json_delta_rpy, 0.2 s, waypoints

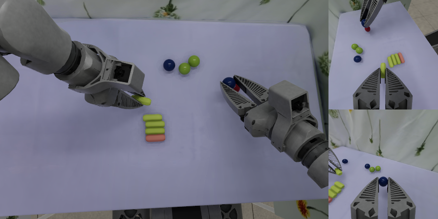R 620 -101 83, 72 32 -62, 40 -91 0, 33. L 591 135 60, -4 -42 -91, -97 24 -7, 16. Camera 440 103 622, 21 -6 -98, -3 -100 5

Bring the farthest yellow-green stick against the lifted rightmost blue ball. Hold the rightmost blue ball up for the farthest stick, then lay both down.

{"right": {"position": {"x": -1.3, "y": 35.2, "z": 7.7}, "rotation": {"roll": 0.1, "pitch": -0.6, "yaw": 2.9}, "grip": 0.21}, "left": {"position": {"x": 1.5, "y": 14.9, "z": 2.8}, "rotation": {"roll": 0.3, "pitch": -0.2, "yaw": 1.8}, "grip": 0.07}}
